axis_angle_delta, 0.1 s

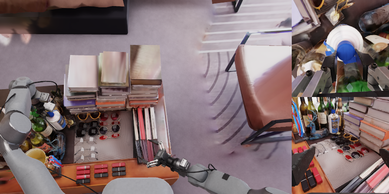R 343 -6 221, 49 85 -20, 87 -50 0, 100. L 546 514 178, -1 -2 -100, -98 22 0, 28. Camera 40 -12 1480, 42 -1 -91, 0 -100 1

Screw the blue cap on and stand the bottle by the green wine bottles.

right position: 0.0 0.0 0.0; rotation: 0.16 0.00 0.99 0.1; gripper: 10.0
left position: 0.0 0.0 0.0; gripper: 2.0
